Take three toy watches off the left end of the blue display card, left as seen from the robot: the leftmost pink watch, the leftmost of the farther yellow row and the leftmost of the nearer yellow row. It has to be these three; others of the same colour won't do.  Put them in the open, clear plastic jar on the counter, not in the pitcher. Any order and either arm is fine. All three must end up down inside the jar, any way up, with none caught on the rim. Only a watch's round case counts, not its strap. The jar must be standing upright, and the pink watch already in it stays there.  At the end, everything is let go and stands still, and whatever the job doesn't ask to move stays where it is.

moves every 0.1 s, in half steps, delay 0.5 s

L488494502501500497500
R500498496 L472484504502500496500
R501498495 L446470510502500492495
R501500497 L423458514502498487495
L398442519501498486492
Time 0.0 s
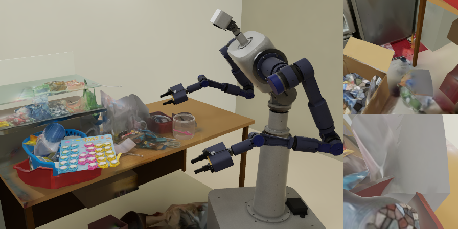C520 R482679800407535489479473594082e629675839 L522684588408537490489500599082e674668606

L384436523502500483494
L379430523503500482492
L378428524503500482493
L376426525502500483491
L379430526503500482493
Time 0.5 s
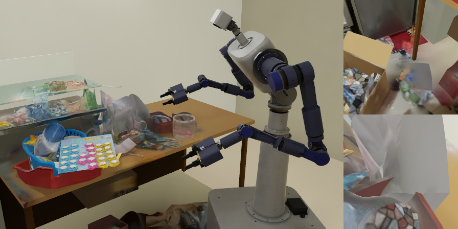C520 R482679800407535490479473594082e629675839 L509680591412547490489500599077e653678601

L381430526503500482492
L381428526503500482494
L397434525504500486493
L412444520502500487495
L440460516502500492500
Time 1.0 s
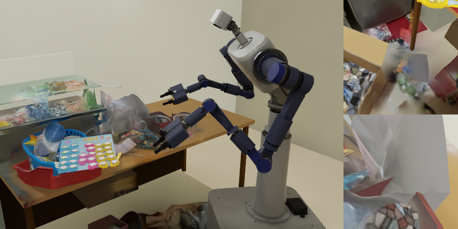C520 R482679800407535489479473594082e629675839 L477666597424564491489501599064e594682597

L462470510502500496500
L483482507
L498488504
L499494503
L499496503
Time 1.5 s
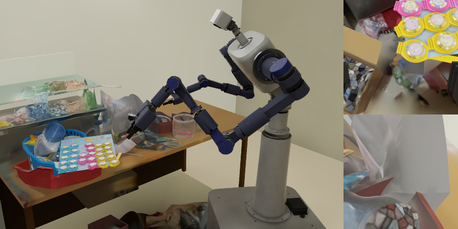C520 R482679800407535489479473594082e629675839 L451653602435575492489501599055e556664600

L502494503
L502494503
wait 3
L490512503499506498500
L482522505500512496500
L466544508500520491500
L450562510499528487500
L453578511501528486495
L455590510500526488495
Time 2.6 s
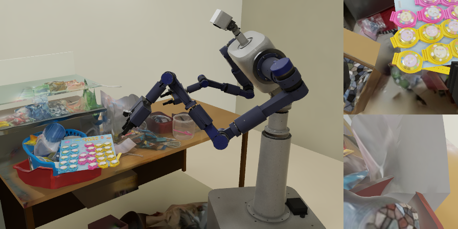C520 R482679800407535489479473594082e629675839 L447651604436577493490501599055e551659601

L475576505499516494500
L494562501
L498542501
L502528499
L502514499
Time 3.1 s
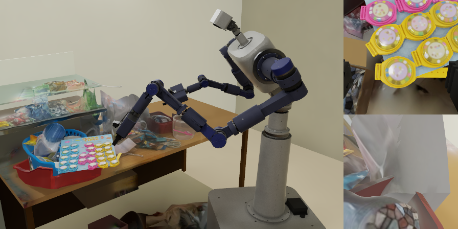C520 R482679800407535489479473594082e629675839 L436667607444583506513501599052e549657598

hold
hold
hold
hold
L497514495
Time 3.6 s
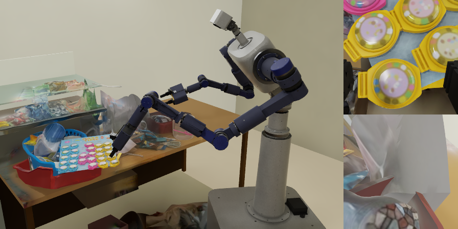C520 R482679800407535489479473594082e629675839 L434679608446584509517500599050e551659598

L497526490
L499532494
L500534496
L501530497
L500524500
L501512502502500499460
L501504502502500499460
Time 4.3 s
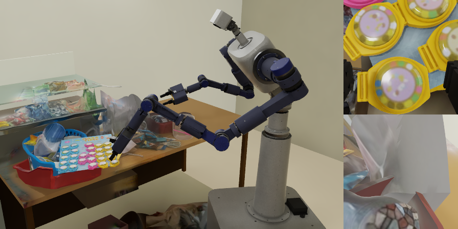C520 R482679800407535489479473594082e629675839 L434683607446584509517501598050e552660598

L501502497500500500463
L500500500500500500463
L500502500500500500463
hold
hold
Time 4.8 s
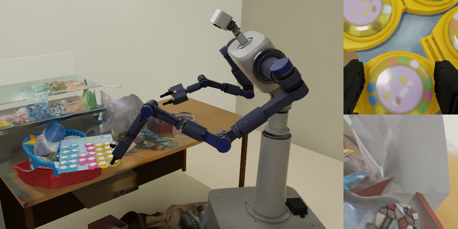C520 R482679800407535489479473594082e629675839 L434688607446584510518500598038e553661598

L499484498
L500470496
R495494487496498493500 L498454504501502502490
R490488474495494487500 L492438514502504503490
R479476447490488474492 L486450547504512507490
R472468426484486463492e335536493 L480468578509520511490
R460452406478480453489e274526471 L475474606512526514490
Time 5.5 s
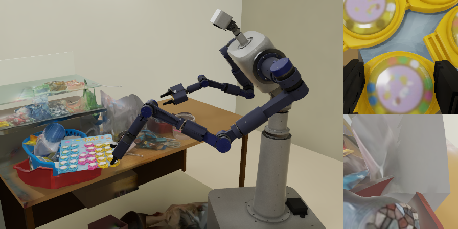C520 R482679800407535489479473594082e627676839 L434688606447584510517500598038e553661598

R455448390473476441491 L471474623513530515490
R454446388474474439488 L476474631514532517490
R453440386472474440491 L481472633515532519490
R456442387471474438488 L500474633515534519490
R454440388471474438491 L516474633514534517490
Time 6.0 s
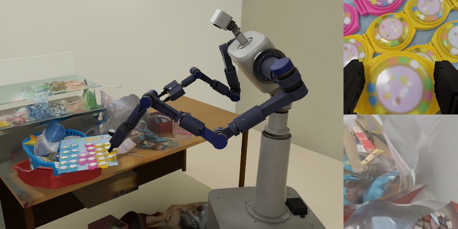C520 R478674786421556476465491593073e600680838 L431676617443580519528497596038e550658600

R458440386471474438488 L538476626514532517490
R457440384471474438491 L553476622514532517490
R462446386474476443489 L570482614513530515490
R467450390476478447491 L580482608513530515490
R485480398483484462493e452416444 L586486603512530514490
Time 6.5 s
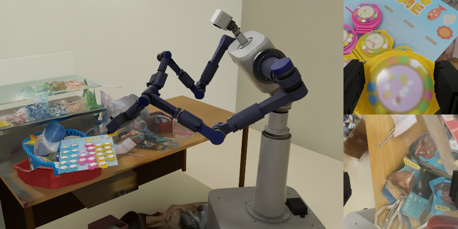C520 R466661756472578444454541579055e541668818 L427669652441566547558493581038e549658610

R504506403489490476500e481454455 L588488602512528514490
R515524429494496490500 L576488588511524512490
R520530450 L566490575510520510490
R513524467 L546490552507514508490
R509516479 L529494534504508502490
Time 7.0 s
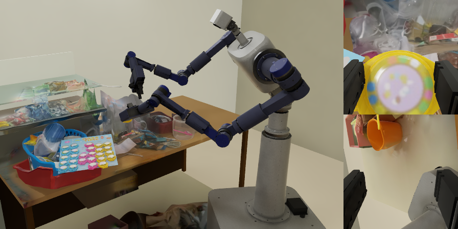C520 R456649726527562426472578556038e515642794 L444663684450550571580496559038e558665619

R506506490 L513496515
L503498505
hold
hold
R501514490
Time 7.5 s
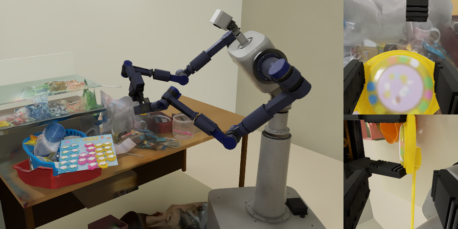C520 R459655711534557425477583551035e515639786 L461661703460539583590500543038e567670625

R501528478
R507528475
R510522473
R507512484502498499464
R502502496502498499464
R500500500500500500478
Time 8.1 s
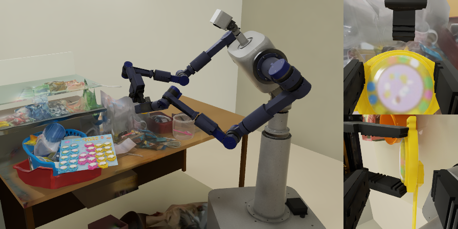C520 R460657708533557425477582552035e516640785 L462660704461539584591500542038e567670626

R500500500500500500490
R500500500500500500490
R500500500500500500490
hold
hold
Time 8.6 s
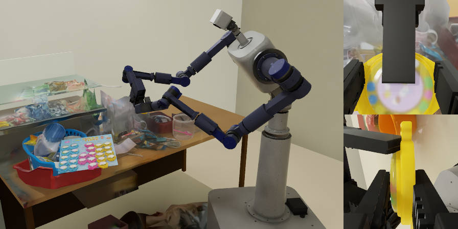C520 R461661704535557425477582552011e517641783 L462660705461539584591500542038e567670626

hold
hold
L502500499500502500514
L500500500500500500512
L500500500501500502508
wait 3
L505494485
L511488471
R497492511 L509484439498496497500
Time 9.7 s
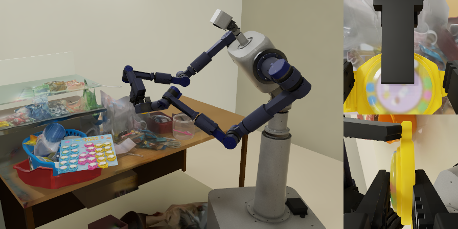C520 R462661704535557425477582552010e517641783 L462660705461538584591501542050e567670626

R492482523 L507482411494492494500
R496478546505500504490 L479492390488486491500
R503476565510500506490 L454506379486480487500
R533496573519500510490 L442508374483476487500
R561518578528500512490 L437512375482476485500
R576530585532500516490 L437510375482476485500
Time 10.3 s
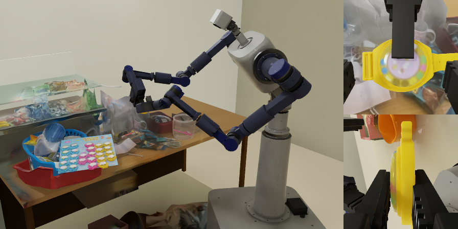C520 R461660705534557425477582552010e517641784 L464657696461539583590499543049e567670622

R586536589538500518490 L436510373482474485500
R588538590539500517490e533540590 L436510373482476485500
R588536590538500518490e529526603 L436510373481476483500
R590536593538498518490 L436508373481474483500
R589536592538498518490 L437506375482476485500
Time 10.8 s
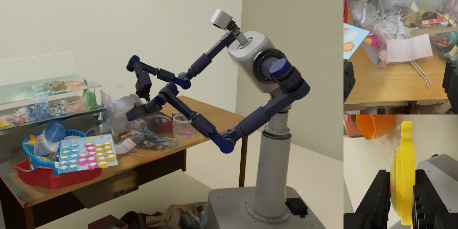C520 R469658724528571436470570565010e520648795 L451659663452556567579495561049e558666608

R587534591538500518490e525500592 L440510380483478487500
R587534591538500518490e520488599 L442510383483478487500
R576530581533498513490 L456532410487482489500
R564524567527500510490 L469552437492488493500
R545516546518500508490e505476553 L486566467495494496500
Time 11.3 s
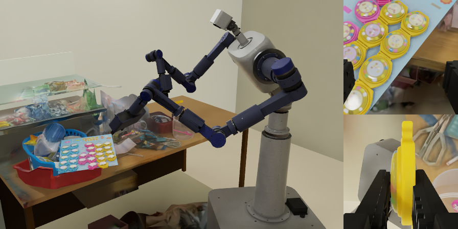C520 R493668748514593466461537584010e529658816 L434663629449574544561495579049e546654596

R528510528513500506490e492466551 L496566489
R512504516506498503490 L499548498
R503502505 L502532499
Re492480518 L500516500
Re491480517 L500504500
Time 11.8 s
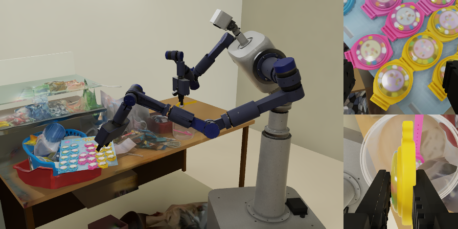C520 R514675768502600495459505591010e534658834 L422672604452584526547500588049e539643589

hold
hold
hold
hold
hold
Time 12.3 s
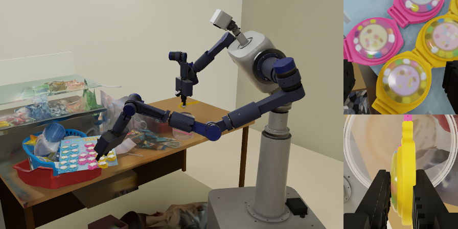C520 R516676771500600499458500591010e533652841 L422681603452584525547500589049e541645589

hold
hold
hold
R504514500 L499514503
R511530499 L499526505
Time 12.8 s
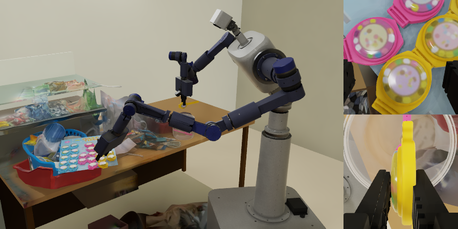C520 R516676771500600500458500591010e533652842 L422681603452584525547500588049e541645589

R517560497e523496535 L499530503
R521584497e531500542 L499530503
R513594502 L500526500
R504600500 L501522502
R503594501 L501512502500500500460
R504584502 L501502502500500500460
R503560501 L503502501499500498463
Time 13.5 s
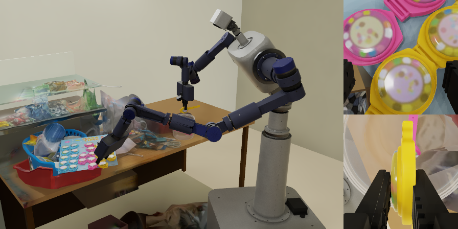C520 R519686770500600499458501591010e536653846 L422686603451584525547500588049e542646590

R503540501 L502502499499500498463
R500520500500502500514 L499502498500500500463
R500504500500502500511
R500500500500500500505
hold
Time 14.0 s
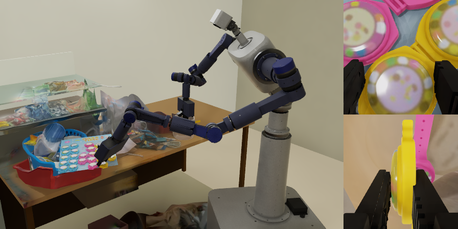C520 R520710771500600499458500591010e546658851 L421689604451583526547500588038e542647591

hold
hold
hold
hold
R500484500 L501486497
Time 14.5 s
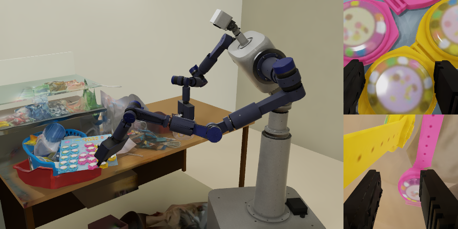C520 R520713771500600500459500591021e548659851 L421689604451584526547500588038e542647591

R500468500 L500470496
R500438500 L499452505501502502490
R500414500 L497440515502504503490
R486400492495500499500 L497454548506508506490
R474394483489498497500 L499468579509512508490
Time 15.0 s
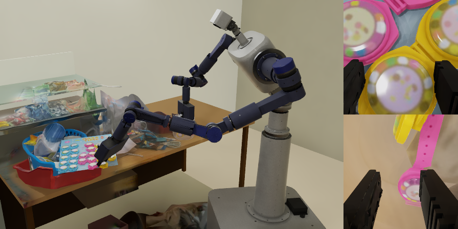C520 R520713771500600500459500591021e547658851 L422689604452584526547500588038e542647591

R448410461480498493500 L501474610513518511490
R422426443472500488500 L500476629515522514490
R409434434466502485504 L506476635517522513490
R405436430463502484500 L512476634517522513490
R404436428463500484500e458480450 L524476634516522516490
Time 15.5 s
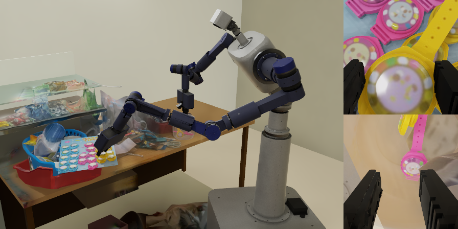C520 R518693770501600497459503591021e540654848 L421678610450582530551499586038e541645592

R404438428463500484500 L536476631515522514490
R404438428465502483505 L551480625517522513490
R404438428464502481505 L561480619517522513490
R405434427462500482500 L575484611514520513490
R404434428463500484500 L582484607514520513490
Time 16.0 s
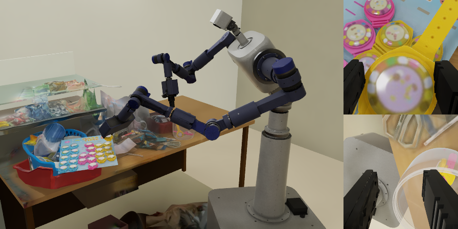C520 R497673754514594469461534586024e528649838 L423671645449569551568496574038e543650604

R415442431467500487505 L587488604514520513490
R425452433470500487505 L591488602514520513490
R456480431478500490500 L578488589512518509490
R485504426486500492500 L567490577511514507490
R504522435494500497500 L546492552508510507490
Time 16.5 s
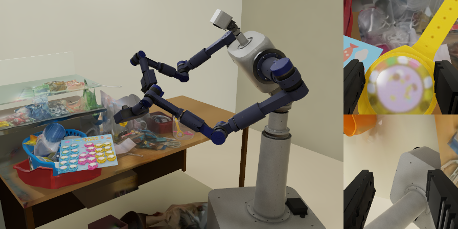C520 R470657735527575439469567568029e517641820 L439665678453553570582497558038e553660616

R517532449 L532496535505506504490
R517526465 L514498517
R510518478e510516481 L502498503
R504508491e505510485
Le497500490
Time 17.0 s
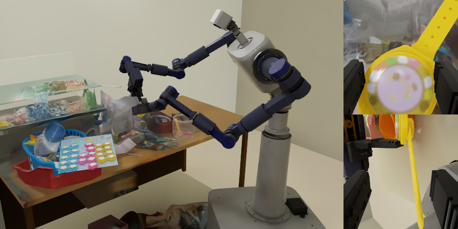C520 R457650717533557425476582552033e510633803 L459661702461540583590500543038e565669626

Le497500490
hold
hold
hold
R507514492
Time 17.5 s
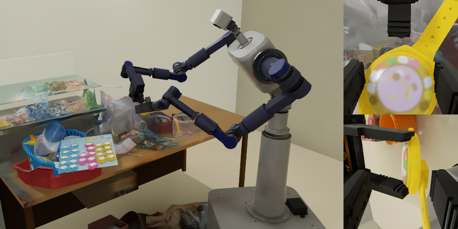C520 R460655709533557425476582552033e512636798 L462660705462538584591500541038e567670627

R512526484
R513526479
R511522475
R507512484502500499466
R502502496502500499466
R500500500500500500480
R500500500500500500490
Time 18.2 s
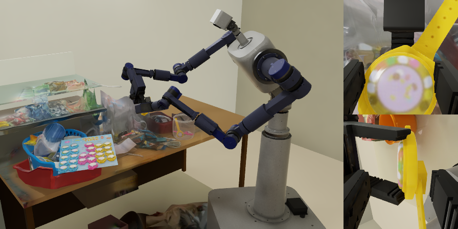C520 R461658708533557425477582552033e513638797 L462660705462538584591500541038e567670627

R500500500500500500490
R500500500500500500490
hold
hold
hold
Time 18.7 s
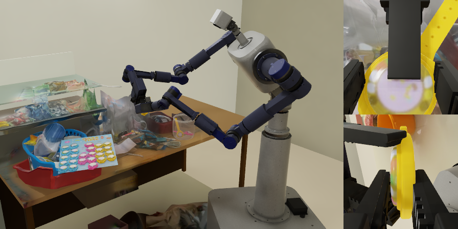C520 R462661705533558425477582553010e514639796 L462660705462538584591500541038e567670626

hold
L500502500500500500514
L500500500500500500512
L500500500500500500508
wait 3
L506494487
L511490475
R495492512 L508484445498496497500
R491482521 L506480418497492495500
R497480543504500502490 L478490402493484492500
R502478564509500504490 L452502392489476488500
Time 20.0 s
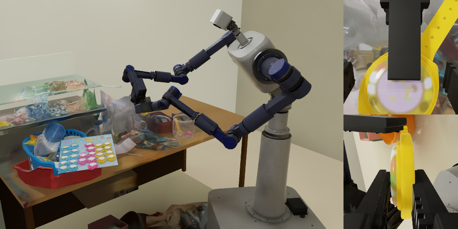C520 R462661705533558425477582553010e514639796 L462660705461538584591501541050e567670626

R530498573518500508490 L437508386487472485500
R555516577528500512490 L432508385487470485500
R574532585534498515490 L430508386485470486500
R581538590536498519490 L430510386484470484500
R585540592538500518490 L430508386486468483500
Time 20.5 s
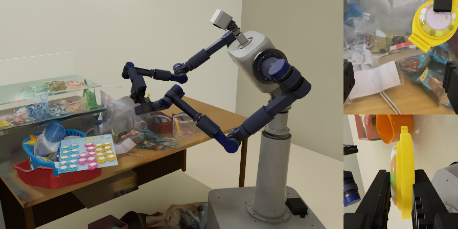C520 R462657711533559427475580554010e514639801 L461657686456543579587497550050e566671618

R587538591538500518490e534522568 L430506386486468483500
R584538590538500518490e531514565 L430508386484470484500
R586538589539500517490 L432506385484470484500
R586536589538498518490 L432506385487470485500
R583536589538498518490 L429506384487470485500
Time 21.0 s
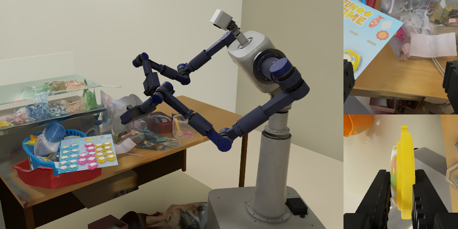C520 R479662733524581446466559574010e520646819 L443660655445561558568492573050e555663608

R571532577534500515490e514476561 L434510393487470485500
R562526564526498513490e507468556 L440512399488472486500
R540518546518498508490 L456534426490482490500
R526510529512500505490 L468558449493488492500
R512504514e496474521 L485562474498494497500
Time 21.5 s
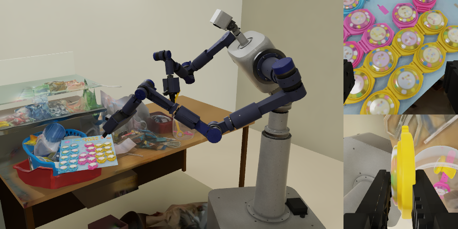C520 R503672757509597480460522589010e527649837 L424664623444576531542494590050e543649599

R502502503e489466520 L496558493
L499542498
L502528499
L500514500
Re495486507
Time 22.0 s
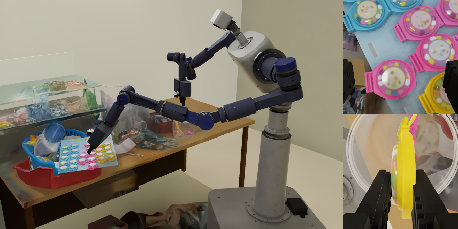C520 R515678770501600499458501591010e530645846 L412674603448584514524499597050e534636596

Re495486507
hold
hold
hold
hold
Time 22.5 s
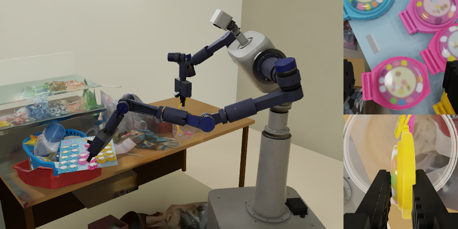C520 R515678771500600499458501591010e528641849 L411681602447584513524499597050e535638596

R506512506 L500512500
R511526512 L500526500498498501500
R517556518 L500530500
R521578520 L501530502
R514592513 L500526500
R505598504 L500522500
R504590502 L501512502499500498460
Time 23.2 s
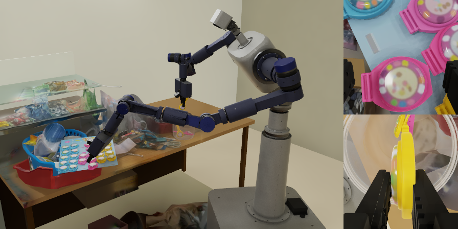C520 R516679771500600499459501591010e530640851 L411683601447584513523500597050e535638596

R503582501 L501504502499500498460
R503558501 L500502500498500501463
R503540501 L501502502500500500463
R502520499500500500514 L500502500500500500463
R502504499500500500511
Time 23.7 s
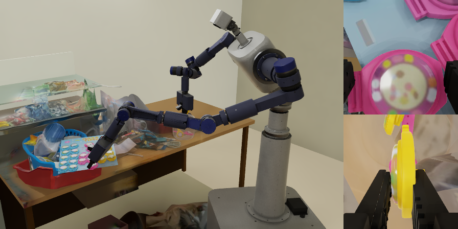C520 R518702774500600499459501591010e539646857 L411689602447584513523500597044e536640596

R500500500500500500505
hold
hold
hold
hold
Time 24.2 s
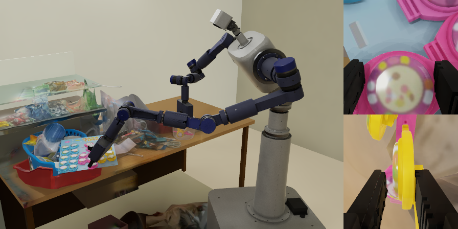C520 R519714775500600500459500591018e544650858 L411689602447584512523500597037e536640597

hold
R500484500 L501486497
R500468500 L500468496
R498438501 L501452506501504502490
R498412501 L503440517502506503490
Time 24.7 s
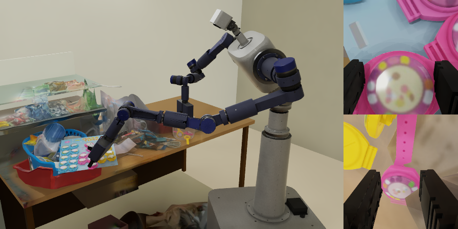C520 R519714775500600500459500591021e544650858 L411689602447584512523500597037e536640597

R485400490496500500500 L509454552506512506490
R473396481492500498500 L515470583509518508490
R447410459480500493500e465490471 L522478612512524514490
R423426438471500489500e469500462 L526480630513530515490
R411434429466502485504 L531480634513530515490
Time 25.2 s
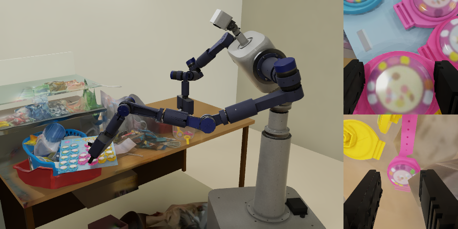C520 R519704774501600499459501591021e541647857 L411683603447584513525501597037e537640597

R406436425463500484500 L533478633513528515490
R403438424463502484500 L543480632515530514490
R407438422465502483500 L551478630516530516490
R408438424465500483505 L560480625513528515490
R407436422462500482505e459494413 L569482620513528515490
